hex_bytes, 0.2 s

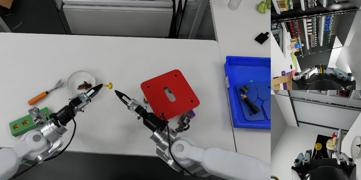R -58 670 326, -77 -16 62, 1 97 26, 43. L -118 662 352, 76 -18 63, -2 -96 -26, 5. Camera 896, 0 89 45, 100 0 0

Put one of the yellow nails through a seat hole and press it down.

80E7FD86B7D67F87E488B800800800800800800FFF
